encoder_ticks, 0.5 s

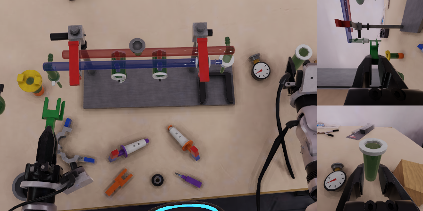R joints -36 -50 29 36 61 -5 0, 421 -300 47, 96 -4 -26, -4 -100 1, 27. L joints 13 19 25 -35 56 -18 -16, 271 221 143, 99 -12 -2, -2 0 -100, 13. Camera 82 29 927, 28 -2 -96, -6 -100 0
1643,1477,2378,2463,2743,1987,2050,27,2191,2269,2337,1649,2681,1844,1867,13

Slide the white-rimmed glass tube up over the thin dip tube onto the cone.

1656,1408,2354,2337,2793,2062,1994,0,2191,2269,2337,1649,2681,1844,1867,0
